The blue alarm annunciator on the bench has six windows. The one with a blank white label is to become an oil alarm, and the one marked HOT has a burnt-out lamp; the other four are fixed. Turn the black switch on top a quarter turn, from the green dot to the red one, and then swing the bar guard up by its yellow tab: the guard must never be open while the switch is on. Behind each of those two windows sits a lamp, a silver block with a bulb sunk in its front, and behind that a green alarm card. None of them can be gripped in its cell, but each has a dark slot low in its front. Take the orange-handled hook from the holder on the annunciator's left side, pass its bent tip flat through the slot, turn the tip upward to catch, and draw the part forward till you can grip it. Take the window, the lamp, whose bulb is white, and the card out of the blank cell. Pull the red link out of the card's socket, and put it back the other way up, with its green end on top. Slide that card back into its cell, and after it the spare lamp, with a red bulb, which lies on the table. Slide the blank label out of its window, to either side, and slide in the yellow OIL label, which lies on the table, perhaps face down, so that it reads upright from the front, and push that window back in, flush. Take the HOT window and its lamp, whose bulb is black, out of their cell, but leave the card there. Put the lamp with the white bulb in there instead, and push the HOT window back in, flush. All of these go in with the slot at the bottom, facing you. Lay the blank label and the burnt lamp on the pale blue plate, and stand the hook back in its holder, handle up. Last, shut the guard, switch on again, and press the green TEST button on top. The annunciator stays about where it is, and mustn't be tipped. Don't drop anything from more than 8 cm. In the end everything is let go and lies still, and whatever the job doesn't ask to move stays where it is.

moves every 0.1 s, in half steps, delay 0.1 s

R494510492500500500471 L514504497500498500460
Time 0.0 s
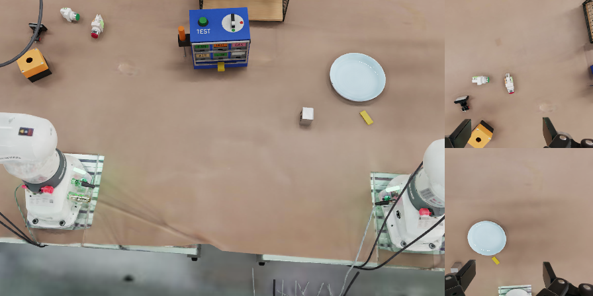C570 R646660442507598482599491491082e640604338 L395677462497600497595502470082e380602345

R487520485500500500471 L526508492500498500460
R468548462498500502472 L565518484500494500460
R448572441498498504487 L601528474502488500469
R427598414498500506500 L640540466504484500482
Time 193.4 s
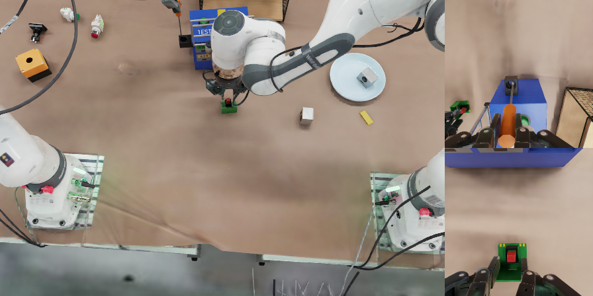C570 R503753383503600502600497507029e606630361 L467705429519598494494507600017e391601338

R492492502496498504500 L508484504496490492490
R496496500 L506488502496492494490
L504490500
L504494498
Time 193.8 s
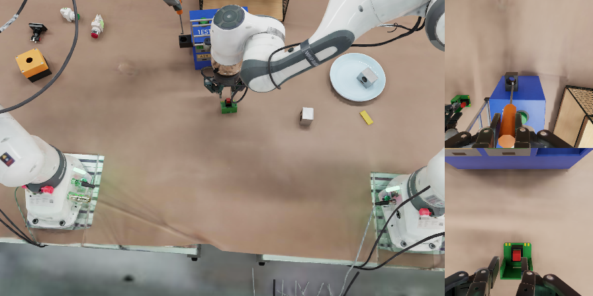C570 R502751383501600500600499508029e606630361 L468703430522597493490509599017e391601338

L504498498
R502504498 L502500496
R502504498
R502504498
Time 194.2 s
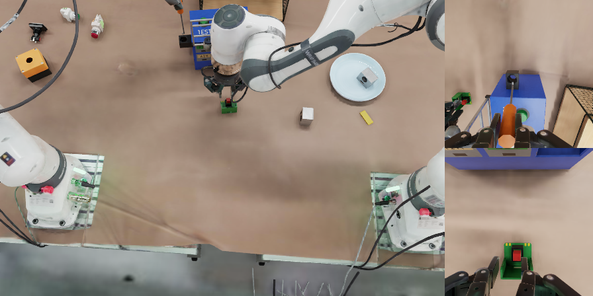C570 R502751383501600500600499508029e606630361 L469703429523597493490510599017e391601338

hold
hold
hold
hold
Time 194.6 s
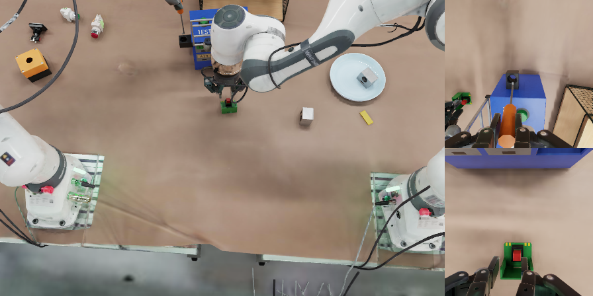C570 R502752383501600500600499508029e606630362 L469703429523597493489510599017e391601338

hold
R504502500 L500502498
R506504500 L500504498
R510508499 L500510496
R514510499500498500500 L500514494500502502490
R512510499 L500516494
R512510499 L500516496
R508510500 L500514498
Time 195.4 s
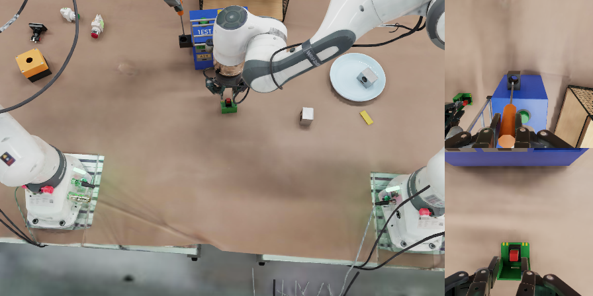C570 R503753383500600499600500509029e607630362 L469704428523597492490510599017e391601338

R506512500 L500512502
R504518502 L500510504
R502522504 L500508504
R502526506 L500508504
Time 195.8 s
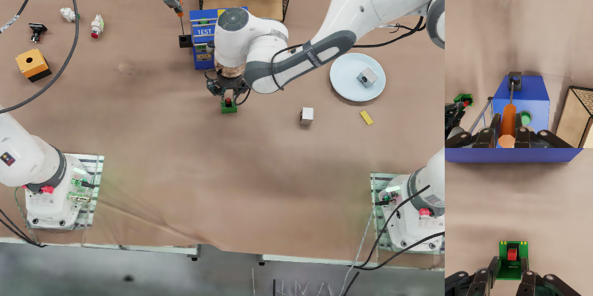C570 R504754382500600498600500509029e607630362 L469704428522597492490511599017e391601338

R502530508 L500508504
R503530510506498500500 L500508504
R501528510506496500500 L500506506
R501522510506496500500 L502506506
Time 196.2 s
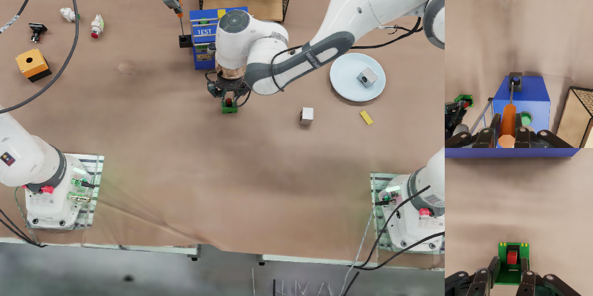C570 R504757382500600497600501509029e607632364 L468705428522597492490511599017e391601338

R500518508508498498500 L502504506
R501512510508498498500 L502504504
R501508510508498498500 L500502504
R499506510508498498500
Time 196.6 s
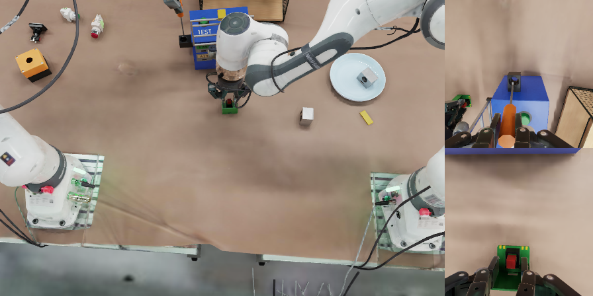C570 R504759382499600496600501509029e607633364 L469705428522597492490510599017e391601338

R499506510508498498500
R499506510508498498500
R498504508508500498500
R496502508
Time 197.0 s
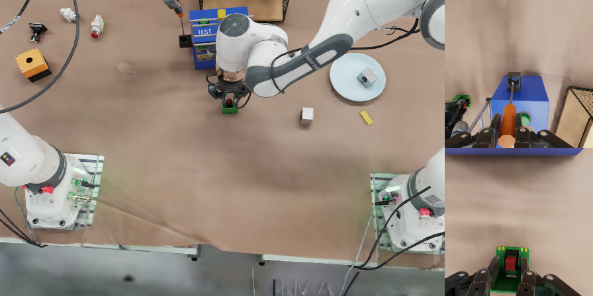C570 R504760382500600498599500511029e606633364 L469705428522597493490510599017e391601338

R496498506
R498494506
R498494506
R500494506
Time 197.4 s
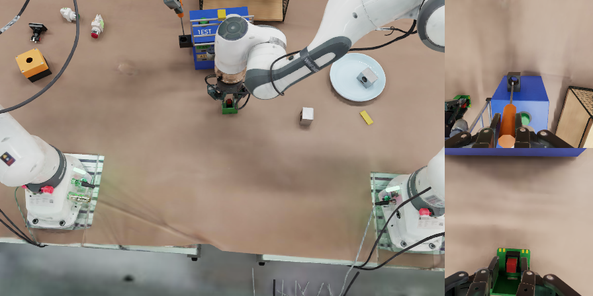C570 R504761382500600500599500510029e605633364 L469705428522597493490510599017e391601338

R502496504
R504498502
R504498500
R504498500
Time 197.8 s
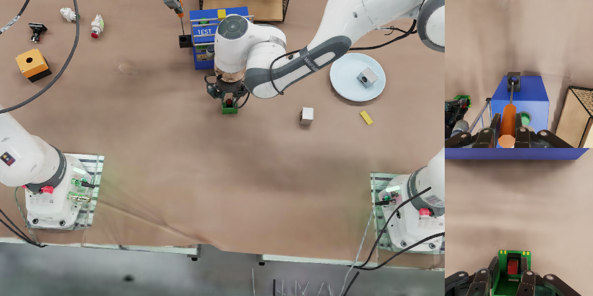C570 R503760383500600500600500510029e605633364 L468705429522597493490510599017e391601338

R504498500
R504498500
R504498500
R504498500
R504498500
R504498500
R504498498
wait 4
R502502498498500500470
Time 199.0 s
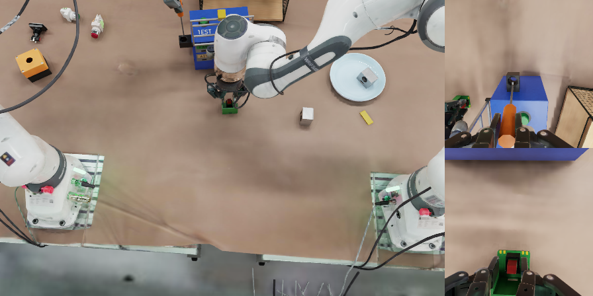C570 R504760383501600500600499510029e605633363 L468705429522597493490509599017e391601338

R502502498498500500470
R502500498498500500471
R502500498498500502486
R502500498498500502488
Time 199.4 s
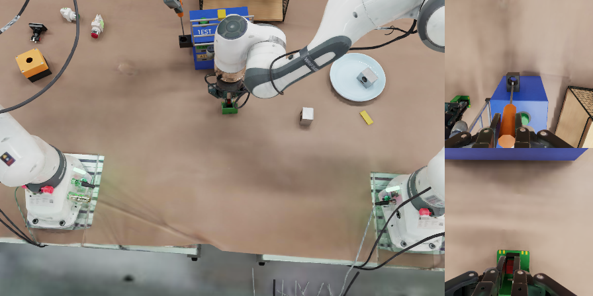C570 R504760383501600500600499510011e605633364 L468705429522597493490509599017e391601338

R502500498498500502488
R502500498498500502488
hold
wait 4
R498500498
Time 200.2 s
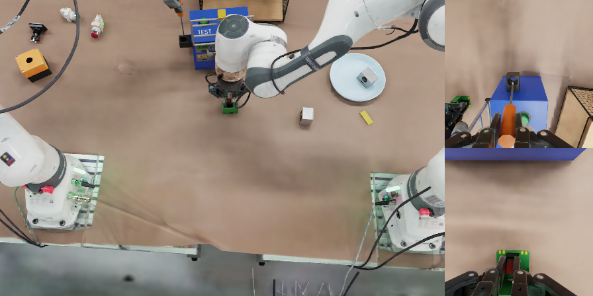C570 R504760383500600500600500509011e606633364 L469705429522597493490509599017e391601338

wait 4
L500504498
L500508498
L500514498
L500520498
L502524498
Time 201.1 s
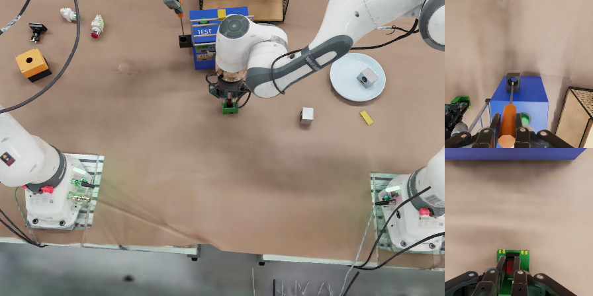C570 R504760383500600500600500510012e606633364 L468706429522597492490510599017e391601339

L502526498
L502524498
L502522498
L504518500
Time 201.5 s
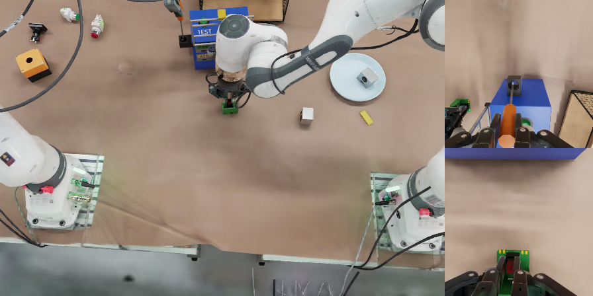C570 R504760383500600500600500510012e606633364 L468709428520597491490511599017e393601340

L504518498
L502514498
L502512496
L502510496
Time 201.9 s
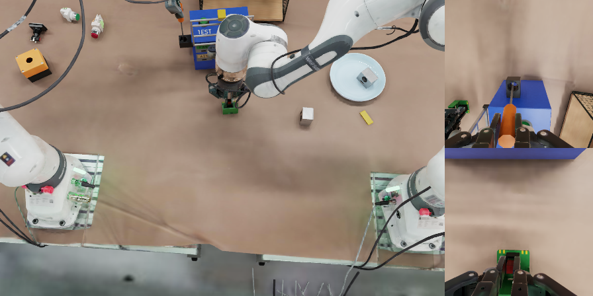C570 R504760383500600499600500510012e606633364 L468711428520598491490511599017e393602340

L502508496
L502506496
L502506496
L502506494
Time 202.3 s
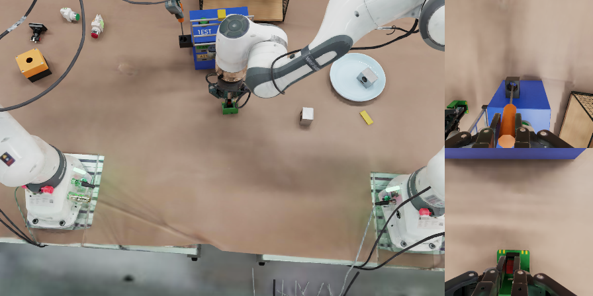C570 R504760383500600499600500510012e606633364 L468711429520598492490510599017e393602341

L502502494
L504496494
L504492494
L502490494
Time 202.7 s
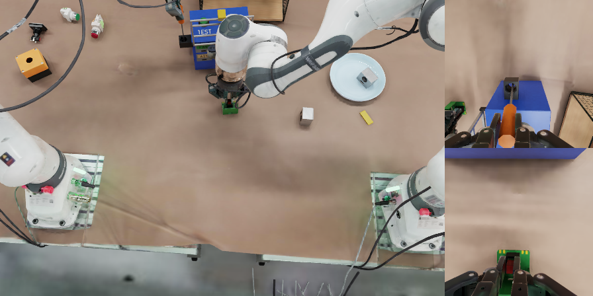C570 R504760383500600499600500510012e606633364 L468713429521598493490509599017e393602340

L500492494
L498492496
L498496496
L498498498
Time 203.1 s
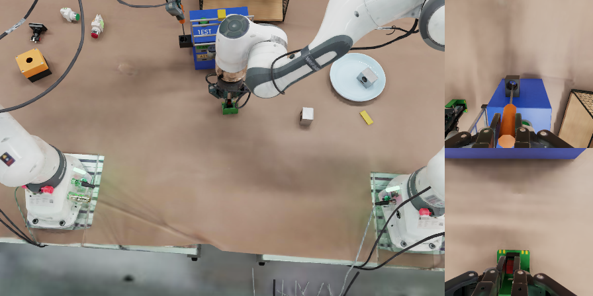C570 R504760383500600499600500510012e606633364 L469712428522597493490509599017e393602340

hold
hold
hold
hold
R500498500 L498504500
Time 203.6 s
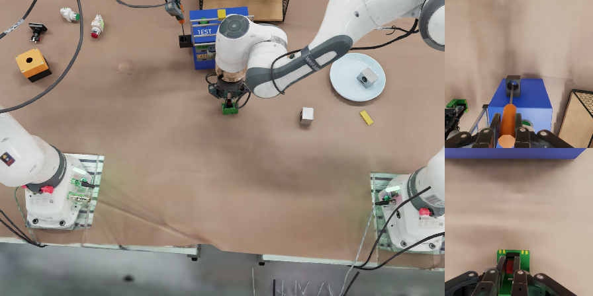C570 R504760383500600499600500510012e606633364 L469712428522597493490509599017e392601340

R498496500 L500508500
R498488500 L500524498
R498480500 L500538498
R500468500 L498556498
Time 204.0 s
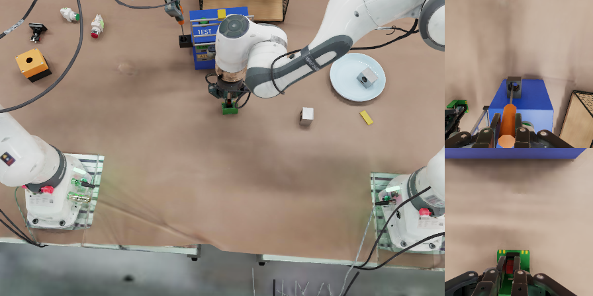C570 R504760383500600499600500510012e606633364 L468713427522597493490510599017e393601340

R500456500 L498572498
R502446500 L498578498
R508438500 L500576502500500504490
R512442499 L504564504
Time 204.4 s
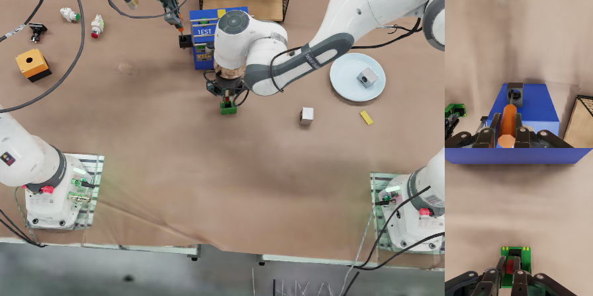C570 R502755383498600500600502509012e606631362 L467720426523597493490509599017e393602340

R516450501 L508552504502500502490
R518468501 L508544504
R518482499 L508540504504500502490
R518492497 L506536504
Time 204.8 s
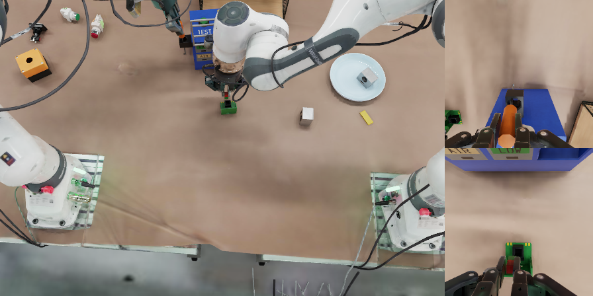C570 R501748383498600501600502510012e608628360 L467726425522597494490508599017e395603342

R518496497 L508534506
R514496497 L506528506504500502490
R510498497 L506526506
R506502496 L506522506
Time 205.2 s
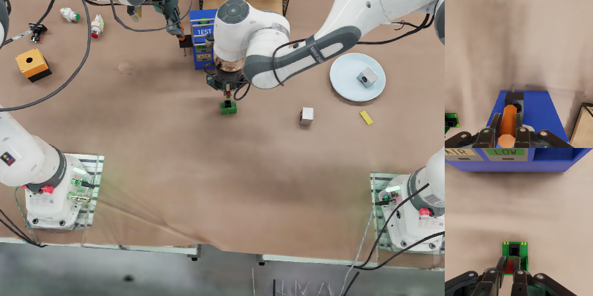C570 R503747384500600500600500510012e609627360 L467728425522597496490507599017e396603343

R504504496 L508518506
R502502496 L508516506
L508516508
L508514508
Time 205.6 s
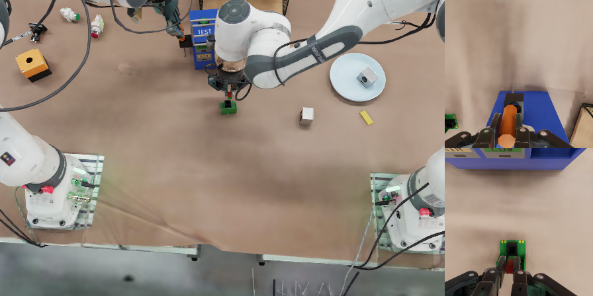C570 R504748383500600499600500510012e609627361 L467729425522597496490506599017e396603343

L508512506
L508506506
L504504506
L504504506
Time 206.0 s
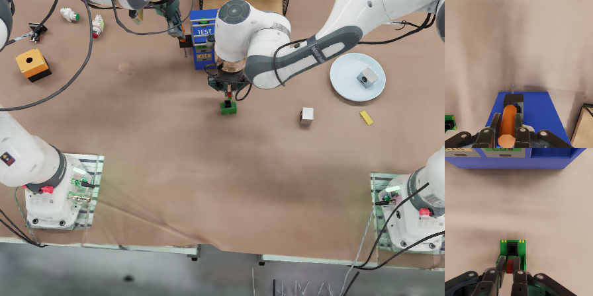C570 R504748383500600499599500510012e609627361 L467730425522598497490506599017e397604343

L502504506
L500504504
hold
hold
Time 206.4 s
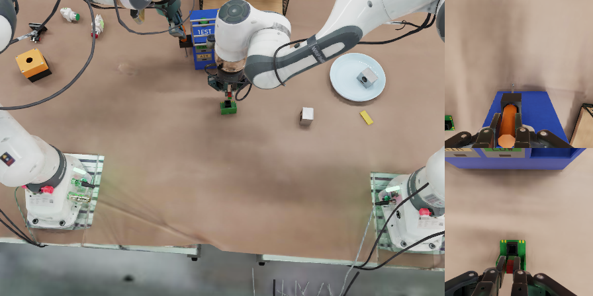C570 R504748383500600499599500510012e609627361 L468732426521598497490506599017e398604344

L500492498
L500490498
L498490498
L498490498
L498490498
L498492496
L498492496
L498492496
L498492496
L498494496
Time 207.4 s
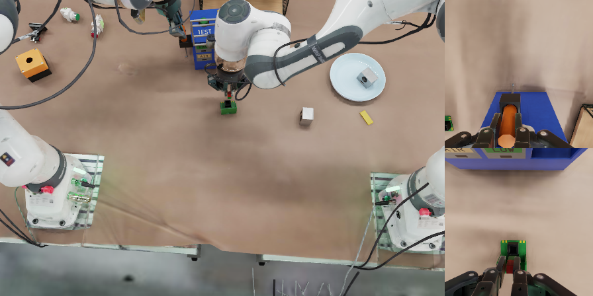C570 R504747383500600499599500510012e609627360 L468732426521598497490506599017e398604345

L498496494
L498498494
L496502494
L496504496
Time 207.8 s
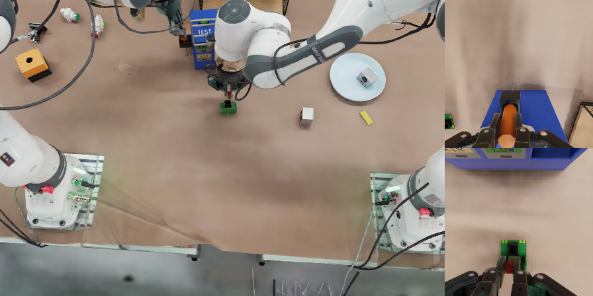C570 R504747383500600499599500510012e609627360 L468730426522598497490505599017e398604344

L496506496
L496504498
L496504498
L498504498
hold
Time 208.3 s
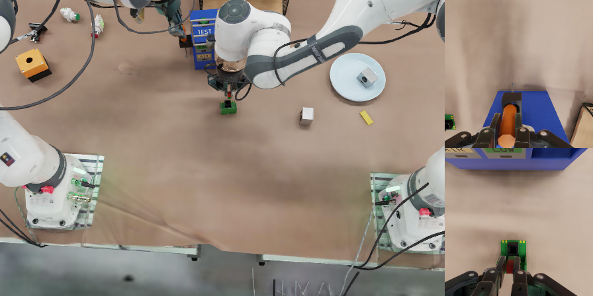C570 R504747383500600499599500510012e609627360 L468731426521598496490506599017e398604344

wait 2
R508498496
R516494491 L498504500
R541480476498504496490 L500508500
R566468460496510494490 L500510500
R589454447487526485490 L500512500500500500514
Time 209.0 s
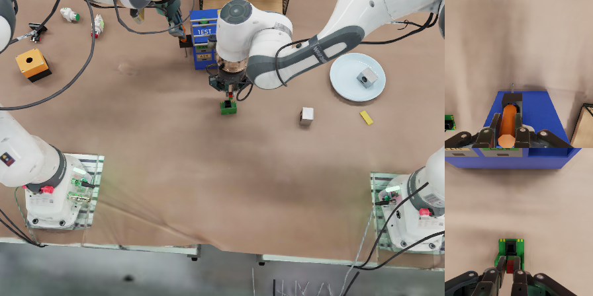C570 R505747382500600499600500509012e611625360 L468731426521598496490506599017e398604344

R609444440483540477490 L500514500500500500506
R611444443472558466490 L500514500500500500506
R603446448465570458490 L500514502
R592450455459578454490 L502504506502500500513
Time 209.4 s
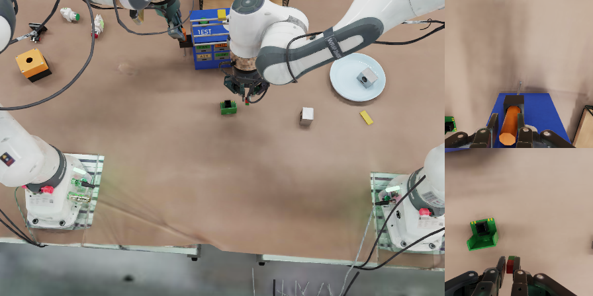C570 R519740374510599486599489488012e617619355 L467732425521598496490507599023e398604344

R578452459453582453490 L503496510502500498513
R570452470447584455490 L497476510502500498511
R567452478443584455490e516522533 L491458513
R565452486439584457490e522528541 L479426509
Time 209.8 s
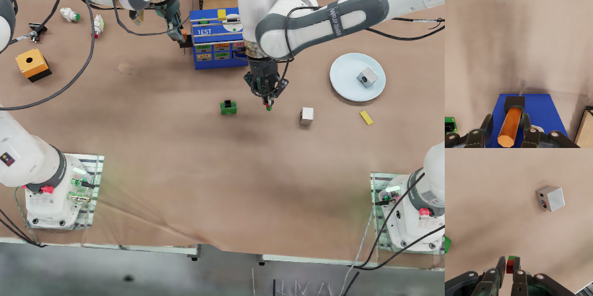C570 R534734367521589459579460454012e620617354 L467731425521598496490507599036e397604343

R564454490436582460490 L464402504
R562454504432580462490 L449378487500504502500
R561456514428578466490 L440362471500506504500
R552462535422576470490 L449362449503520512500
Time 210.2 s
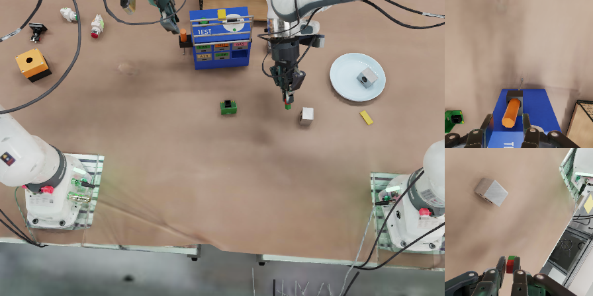C570 R547728366513568428542431442012e625619358 L464719425522597495491507599036e391601338

R547466553418576475490 L462366432505534520500
R534474574415574479490 L488390427508556532500
R525478591411574485490 L514410429510574539500
R513486593415564493490 L543434441511588545500
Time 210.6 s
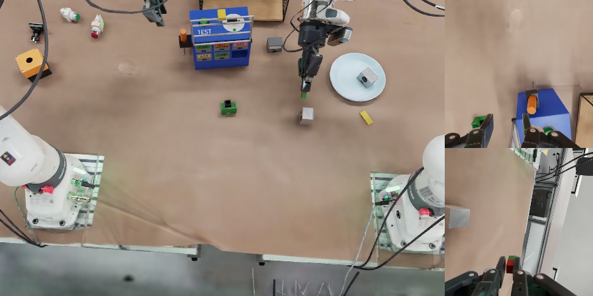C570 R558723374485538409508409460012e635626366 L458700414511599494509505599036e382598327

R507490592424554498490 L562450456511598549500
R498494568442536503490e536602560 L572466468511600551500
R491494549458522504490 L581476477509602554500
R484492527474508506490 L589486483507600556500
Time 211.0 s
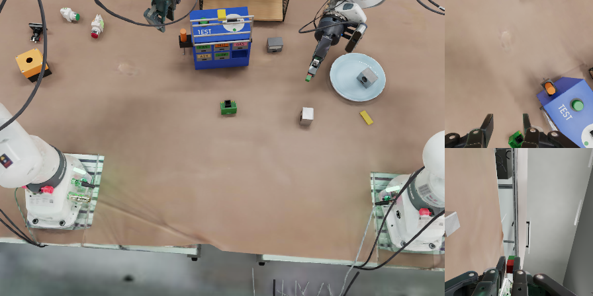C570 R562723386458508410498400492012e644638375 L463691403486599501552506585036e384598324

R483488513486500505490 L595492484507600558500
R484486507490496505490 L601496486507598558500
R486488505492496504490 L605500486509598560500
R488490503492496504490 L607502486509598560500
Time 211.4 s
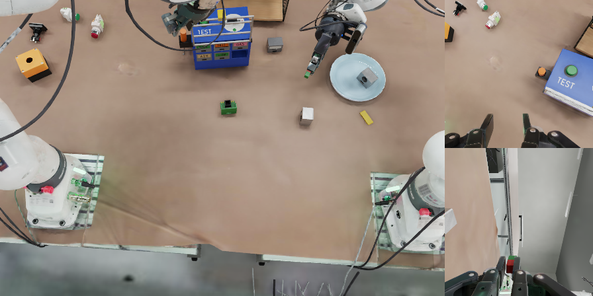C570 R561722388455503411498400498012e645642377 L474689396464591521584522550036e394600327

R488492503492496504490 L609504486511596559500
R490496505494498504490 L613508483514594561500
R492500504 L613510483516594561500
R496502504 L617514483520592561500
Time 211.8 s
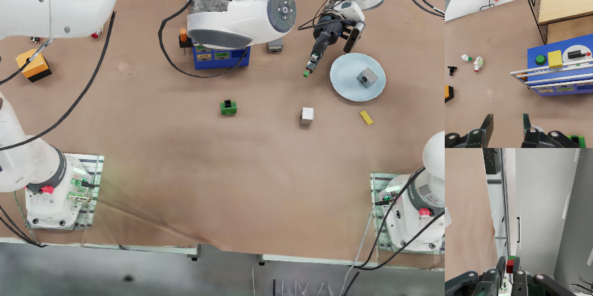C570 R560721388456501410499400499012e644642378 L487689391456576549589545509036e405603329

L617518481522592563500
L617522481528590562500
L617526479530588560500
L615534477536588560500
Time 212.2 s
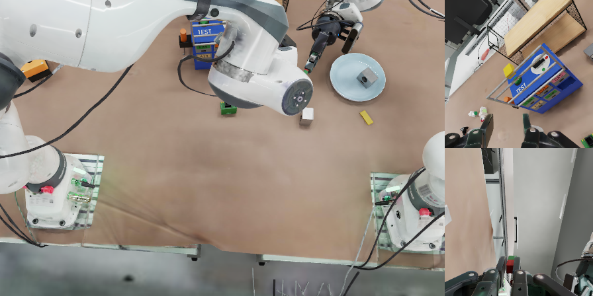C570 R559722388456499410500400501012e644645379 L503690387467555577568570479036e414607328

L615540475539588558500
L619548475543588556500
R502498498 L621554475545588553500
R502498498 L623564475549586549500
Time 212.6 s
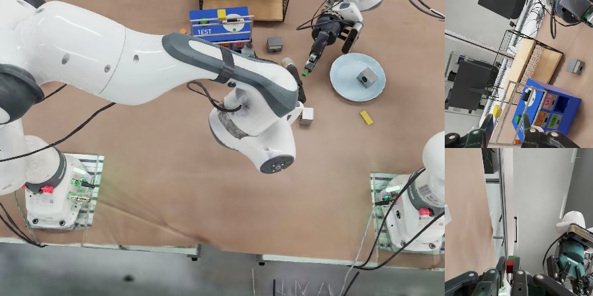C570 R559722388456499410500400501012e644645379 L519693383495529596535590475036e421611326

R502498498 L623572477551584545500
R502498498 L627590481544570537500
R502498498 L629606484538558530500
R502498498 L626616491525538521500
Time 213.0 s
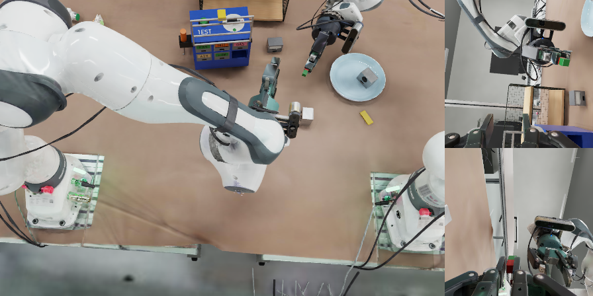C570 R559722388456499410500400501012e644645379 L536701379531506595509599491036e427616327

R502498498 L624622497515522515500
L606602502506510508500
R502498496 L591580507504504504500
R502500496 L564552506
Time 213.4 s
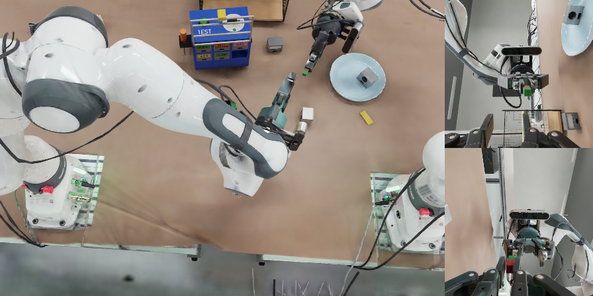C570 R559721389456499410500400501012e644644379 L548716378543501590502600498036e438626329

R502500496 L544528505
R502500494 L532514502504502504500
R502502494 L526508500504502504500
R502502496 L522508501504502506500
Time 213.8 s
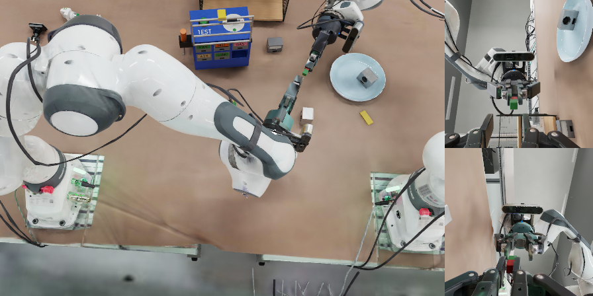C570 R559721388456500410500400500012e644644379 L552720379543501590502600498036e442631329

L522510501504502506500
L518512501
L514514501
L510514501
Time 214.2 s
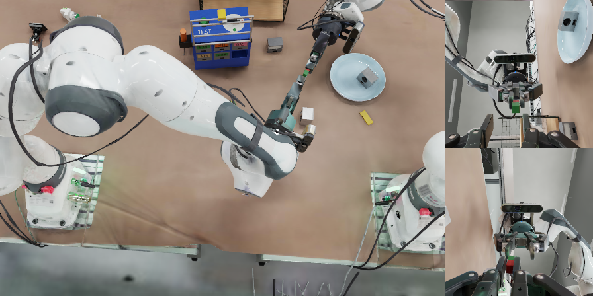C570 R560721388456499410500400501012e645644379 L554720379543500590500600500036e443632329

L506508502
hold
L500496500
L498494500
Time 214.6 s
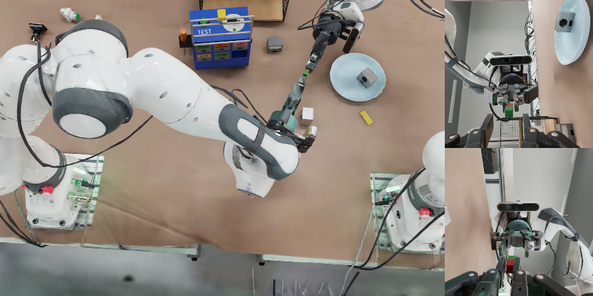C570 R560721388456499410500400501012e645644379 L555722379543500590500600500036e444634329

L496494498
L496496498
L496496498
L496496498
L496496500
L496496500
L496496500
L496496500
L496496500
L496498500
L494498500
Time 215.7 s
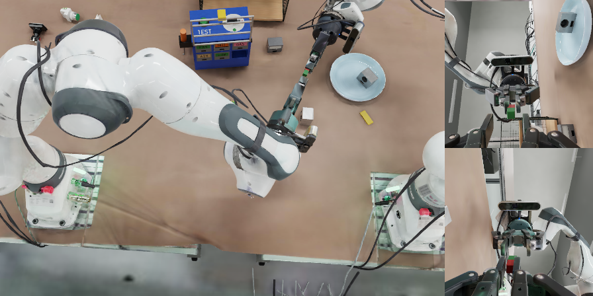C570 R560721388456500410500400501012e645644379 L556721379544500590500600500036e444634329

L494500500
L494502500
L496502500
hold
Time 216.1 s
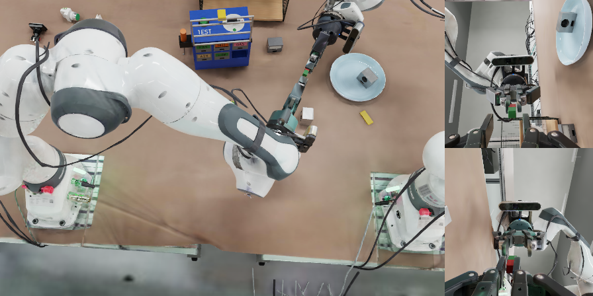C570 R560721388456500410500400501012e645644379 L555721379544500590500600500036e444633329

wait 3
L500502506
L503502510
L507502520
L512502527
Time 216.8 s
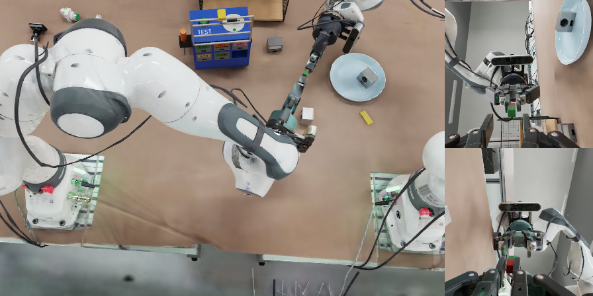C570 R560721388456500410500400501012e645644379 L555721379544500590500600500036e444633330

L516502533
L522502535
L526500533
L528500528
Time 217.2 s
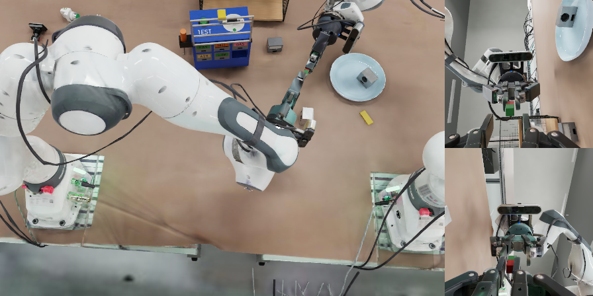C570 R560721388456500410500400500012e645644379 L555721384543501590499600499036e443633331

L527502520
L527504514
L525506509
L522508505
